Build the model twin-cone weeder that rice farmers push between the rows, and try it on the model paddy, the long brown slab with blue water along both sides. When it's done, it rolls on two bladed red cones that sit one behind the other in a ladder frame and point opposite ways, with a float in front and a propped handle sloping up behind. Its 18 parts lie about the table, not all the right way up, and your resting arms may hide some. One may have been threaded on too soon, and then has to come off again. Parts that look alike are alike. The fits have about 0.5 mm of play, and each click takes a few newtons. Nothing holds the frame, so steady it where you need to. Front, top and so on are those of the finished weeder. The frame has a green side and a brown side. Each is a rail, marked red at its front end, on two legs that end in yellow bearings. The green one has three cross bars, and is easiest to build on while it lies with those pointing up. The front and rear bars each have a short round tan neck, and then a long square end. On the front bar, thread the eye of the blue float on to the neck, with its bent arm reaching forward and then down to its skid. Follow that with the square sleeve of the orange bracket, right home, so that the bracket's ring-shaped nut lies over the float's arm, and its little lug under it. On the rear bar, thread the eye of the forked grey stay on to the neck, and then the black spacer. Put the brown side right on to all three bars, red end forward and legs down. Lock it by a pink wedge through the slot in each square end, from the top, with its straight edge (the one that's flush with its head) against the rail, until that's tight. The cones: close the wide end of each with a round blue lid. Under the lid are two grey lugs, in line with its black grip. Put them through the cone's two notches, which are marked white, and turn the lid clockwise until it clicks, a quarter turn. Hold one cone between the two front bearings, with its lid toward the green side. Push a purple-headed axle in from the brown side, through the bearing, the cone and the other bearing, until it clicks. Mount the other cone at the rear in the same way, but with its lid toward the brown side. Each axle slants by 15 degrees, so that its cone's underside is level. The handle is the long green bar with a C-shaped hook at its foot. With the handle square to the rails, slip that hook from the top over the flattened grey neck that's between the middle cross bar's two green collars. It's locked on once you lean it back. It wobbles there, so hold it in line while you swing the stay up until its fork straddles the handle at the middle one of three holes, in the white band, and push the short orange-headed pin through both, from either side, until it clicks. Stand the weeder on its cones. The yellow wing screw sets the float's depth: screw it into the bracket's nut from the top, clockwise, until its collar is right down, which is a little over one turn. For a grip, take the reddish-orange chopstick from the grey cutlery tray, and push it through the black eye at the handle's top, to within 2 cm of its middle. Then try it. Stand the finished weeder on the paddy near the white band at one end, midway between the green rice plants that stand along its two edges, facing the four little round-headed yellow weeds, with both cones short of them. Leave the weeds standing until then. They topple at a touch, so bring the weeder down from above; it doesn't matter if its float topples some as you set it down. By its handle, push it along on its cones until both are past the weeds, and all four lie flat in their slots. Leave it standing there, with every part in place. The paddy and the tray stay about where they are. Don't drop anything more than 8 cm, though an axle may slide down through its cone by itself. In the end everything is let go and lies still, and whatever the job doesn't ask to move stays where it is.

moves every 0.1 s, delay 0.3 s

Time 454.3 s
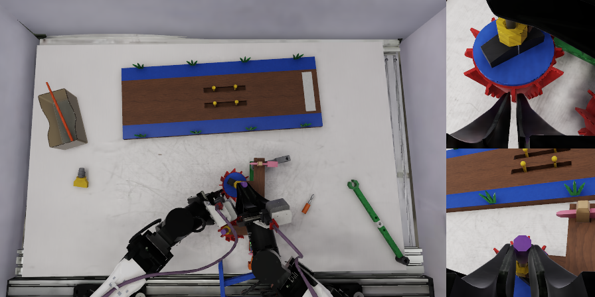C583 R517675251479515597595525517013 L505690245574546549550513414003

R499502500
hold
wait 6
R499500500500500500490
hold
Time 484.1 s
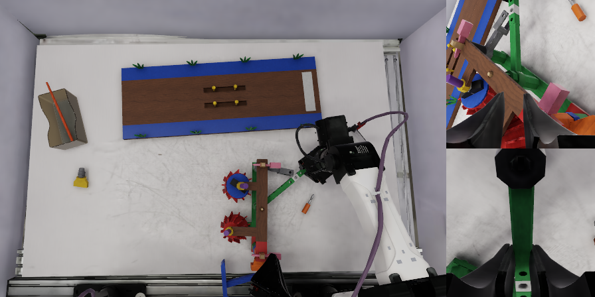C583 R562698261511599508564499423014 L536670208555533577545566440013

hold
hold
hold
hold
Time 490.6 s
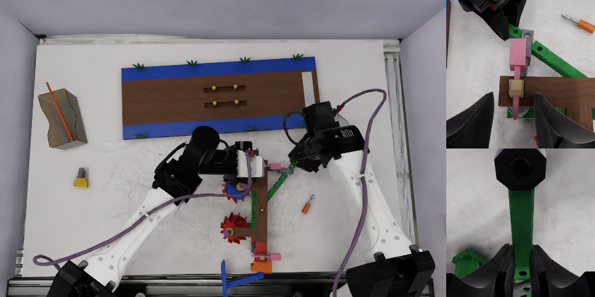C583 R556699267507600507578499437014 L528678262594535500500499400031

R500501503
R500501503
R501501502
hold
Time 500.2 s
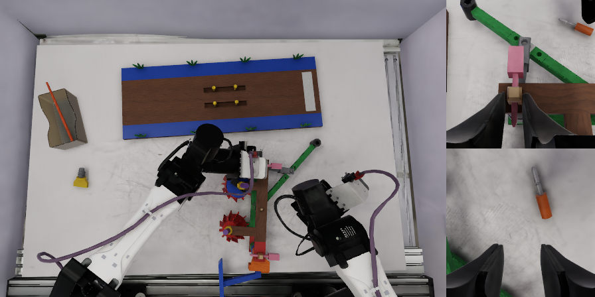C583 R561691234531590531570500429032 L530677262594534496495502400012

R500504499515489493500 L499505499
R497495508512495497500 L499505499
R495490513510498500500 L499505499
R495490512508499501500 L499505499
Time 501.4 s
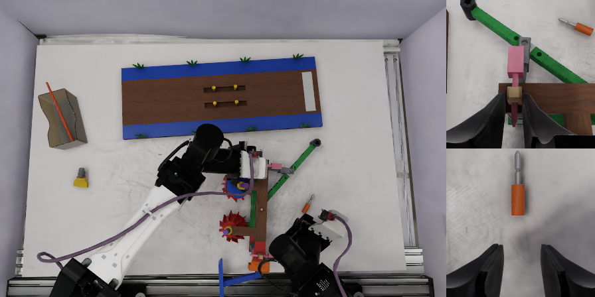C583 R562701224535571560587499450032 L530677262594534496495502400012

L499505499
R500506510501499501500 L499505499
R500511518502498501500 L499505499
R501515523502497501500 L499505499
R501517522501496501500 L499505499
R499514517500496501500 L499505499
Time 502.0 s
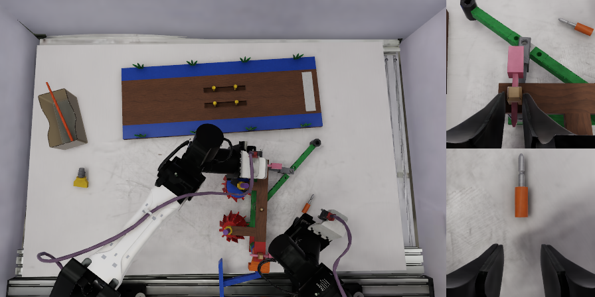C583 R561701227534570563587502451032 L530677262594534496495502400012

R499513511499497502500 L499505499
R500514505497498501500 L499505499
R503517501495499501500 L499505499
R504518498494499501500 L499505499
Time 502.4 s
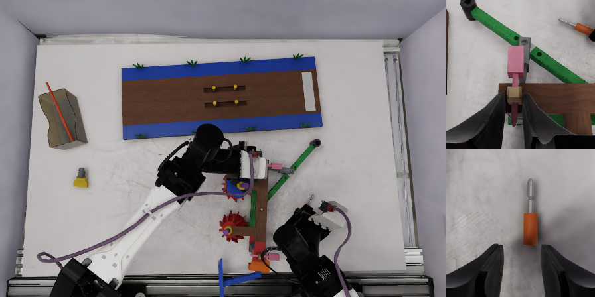C583 R562703232534568565587503451032 L530677262594534496495502400012

R504517498494499501500 L499505499
R504516497495499501500 L499505499
R503516497495499501500 L499505499
R501514497495499501500 L499505499
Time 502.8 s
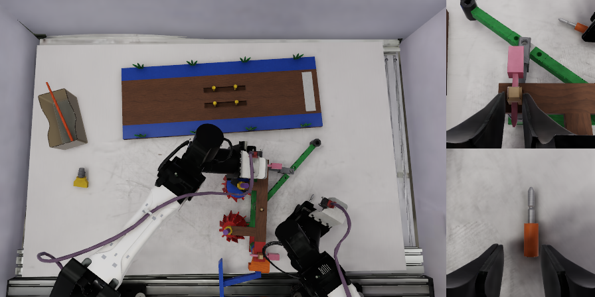C583 R564705233536568564587501450032 L530677262594534496495502400012

R500512497495499501500 L499505499
R498510497495499502500 L499505499
R498509497496499502500 L499505499
R498509497496499502500 L499505499
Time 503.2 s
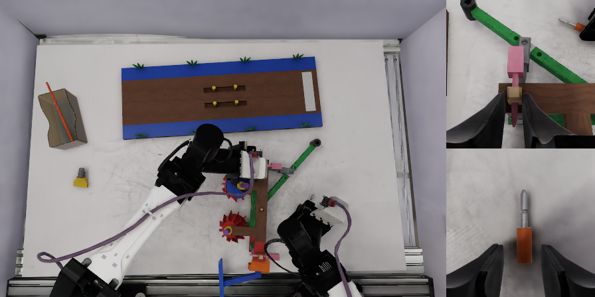C583 R565707233537568563587500450032 L530677262594534496495502400012

R498509497496499502500 L499505499
R499508497496499502500 L499505499
R499505497497499501500 L499505499
R499503498 L499505499
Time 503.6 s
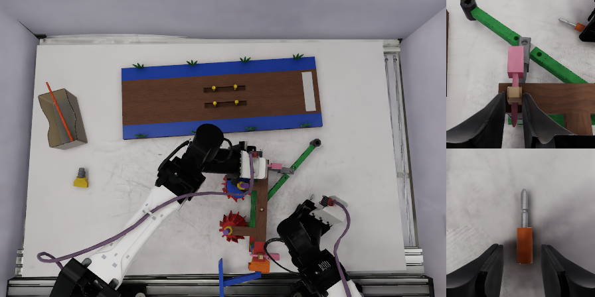C583 R565708233536569563587500450032 L530677262594534496495502400012

L499505499
L499505499
L499505499
L499504499
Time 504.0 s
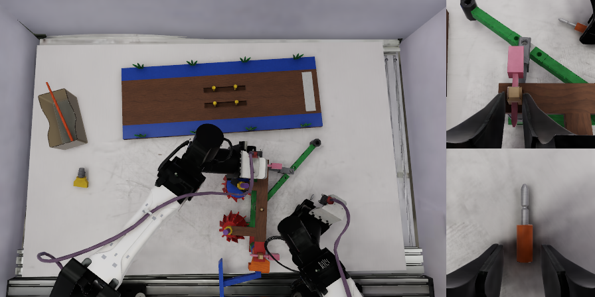C583 R565709233535571561587499451032 L530677262594534496495502400012

L499505499
R500500500500500500467 L499505499
R501500500501500500467 L499505499
R501500500501500500478 L499505499
R500499500501500500488 L499505499
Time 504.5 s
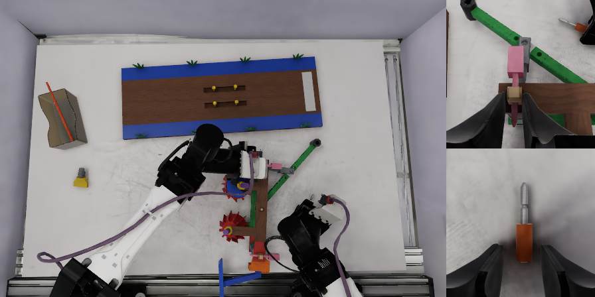C583 R565709233535571561587499451022 L530677262594534496495502400012

R500499500500500500488 L499505499
R501499500500501500488 L499505499
R504489498498501499490 L499505499
R507479495496500498490 L499505499
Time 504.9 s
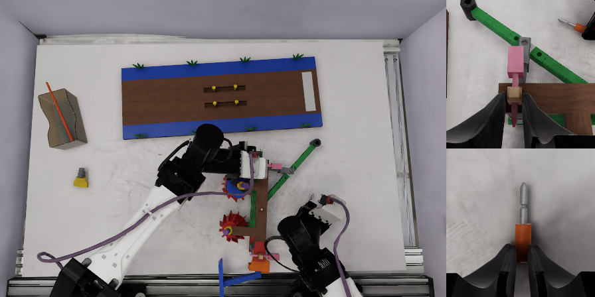C583 R565710233535571561587499451012 L530677262594534496495502400012

R506469500498500499490 L499505499
R502461508502501501490 L499505499
R499468510504500502490 L499505499
R498480506 L499505499
R500489502 L499505499
R500491502 L499505499
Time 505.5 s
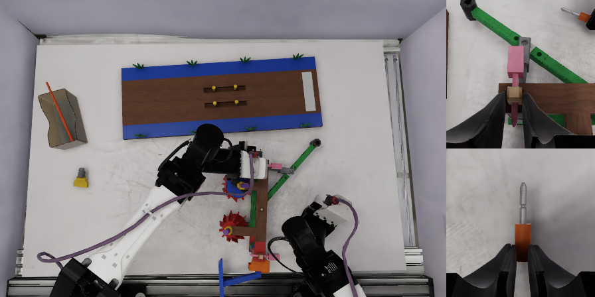C583 R566702233536571561587499451012 L530677262594534496495502400012

R499491504 L499505499
R499491504 L499505499
R498490505 L499505499
R498491505 L498505499
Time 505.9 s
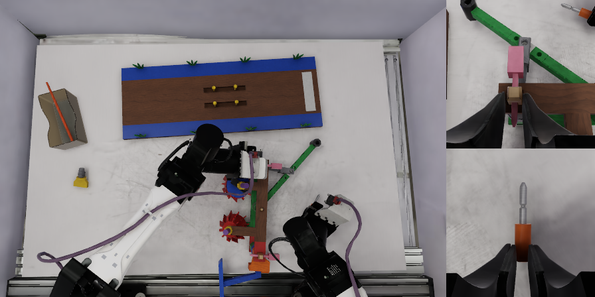C583 R567702232536571560587497451012 L530677262594534496495502400012

R498495503 L499505499
L499505499
L498505499
L498505499
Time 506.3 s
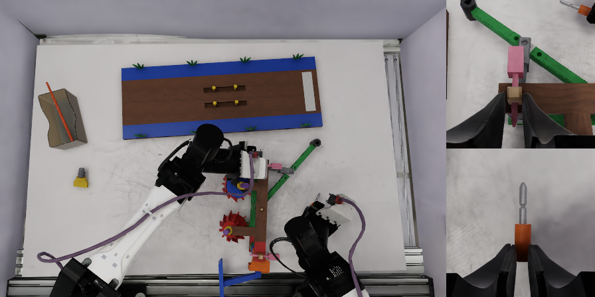C583 R566699234535571561587499451012 L530677262594534496495502400012

R489495495483502514490 L498505499
R478489490467504528490 L499505499
R473472497461509539490 L499505499
R471466497461511544490 L499505499
R473460494463512547490 L499505499
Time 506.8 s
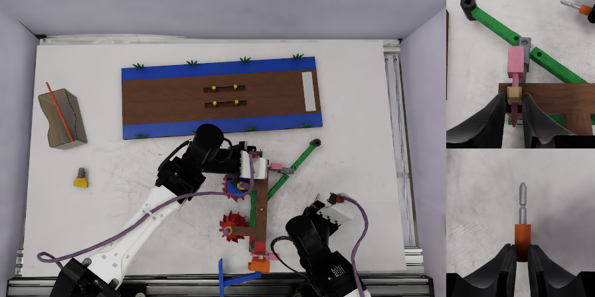C583 R565696235530578554586502448012 L530677262594534496495502400012

R475452494467513549490 L499505499
R478448500472516550490 L498505499
R480446505476518550490 L498505499
R478461512476521548490 L499505499
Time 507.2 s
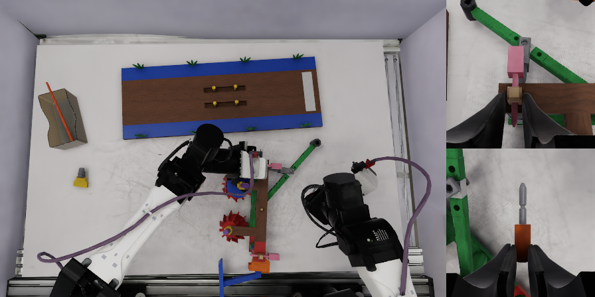C583 R561681242500596527573519434012 L530677262594534496495502400012

R475473519475524547490 L499505499
R470496522470525545490 L498505499
R468511523466527543490 L499505499
R473519520467523536490 L499505499
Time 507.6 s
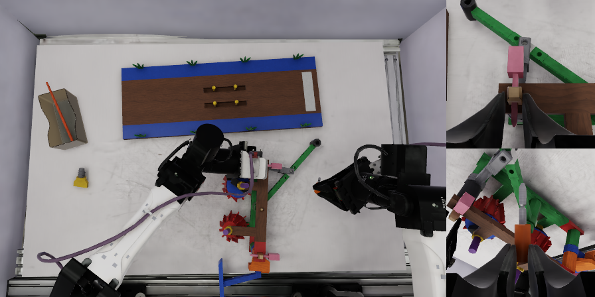C583 R560667250465592515547532417012 L530677262594534496495502400012

R478521518470520530490 L498505499
R486520512478515522490 L498505499
R491520509484512516490 L499505499
R494518504489508512490 L498505499
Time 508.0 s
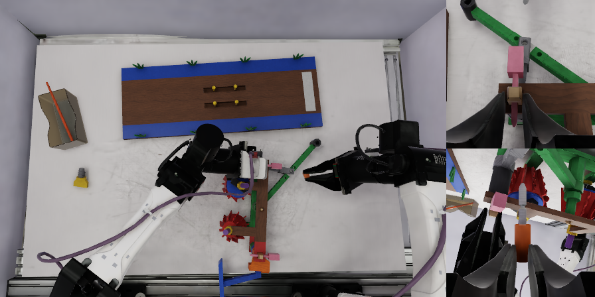C583 R554673257439579500520515403012 L530677262594534496495502400012

R496519500491506509490 L498505499
R496516498492504508490 L499505499
R496512497493503507490 L499505499
R495508497493503506490 L498505499
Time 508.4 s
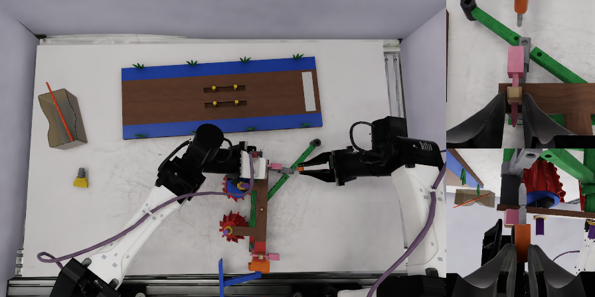C583 R553678259433574498512508401012 L530677262594534496495502400012

R494506497493502506490 L498505499
R494506496493502506490 L498505499
R494506496493502506490 L498505499
R495506496493502505490 L499505499
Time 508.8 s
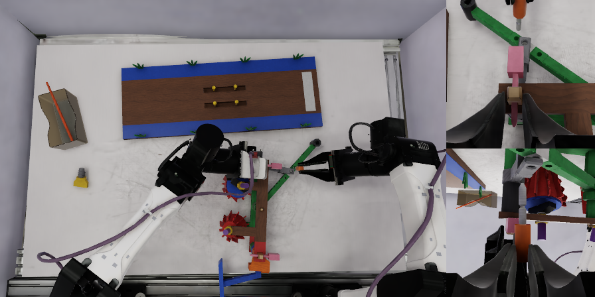C583 R553679259432574498511508401012 L530677262594534496495502400012

R496504496495502504490 L498505499
R498500498497501502490 L498505499
R498498498 L499505499
R500498500 L499505499
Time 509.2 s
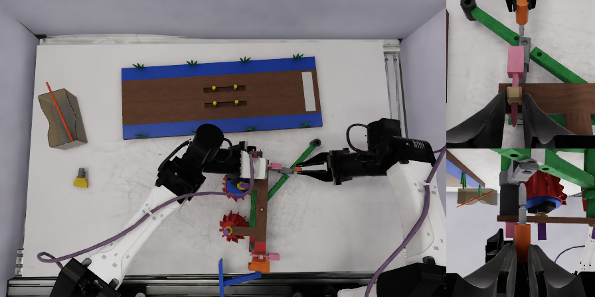C583 R552681259429571496509503400012 L530677262594534496495502400012

L498505499
L498505499
L499505499
L498505499
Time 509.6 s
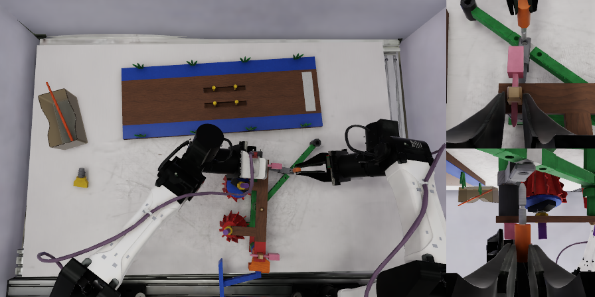C583 R552681258428570495508502400012 L530677262594534496495502400012

L498505499
L498505499
L498505499
L498505499
R501502502 L498505499
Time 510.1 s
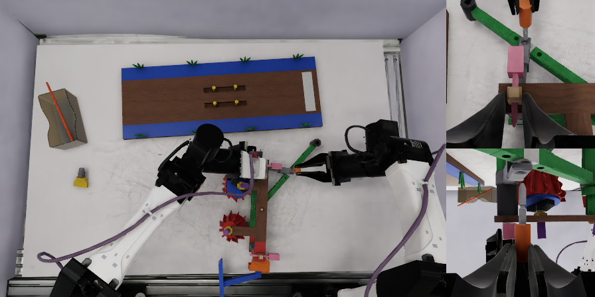C583 R552681258428570495508501400012 L530677262594534496495502400012

R501505502 L499505499497499501490
R501506501 L498505499
R500508501 L498505499
R500510501 L499505499
R500511500 L498505499
R500512498 L499505499
R500511496 L498505499
R499510494 L498505499
